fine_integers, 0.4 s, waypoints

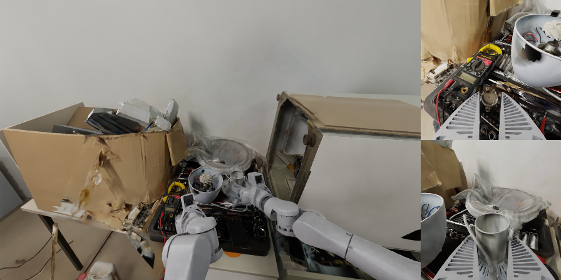R 688 -102 63, 87 32 -37, 34 -94 0, 64. L 518 132 32, 69 27 -67, 36 -93 0, 41. Base. Camera 45 31 644, 88 0 -47, 0 -100 1
68800,-10191,6303,-24167,-4208,-16305,6440,51841,13185,3195,-26974,-5072,-12015,4120,0,0,0

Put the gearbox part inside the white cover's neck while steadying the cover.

68811,-10218,6307,-24190,-4198,-16298,5644,52006,13229,2867,-27009,-5095,-12009,4311,-4,4,4
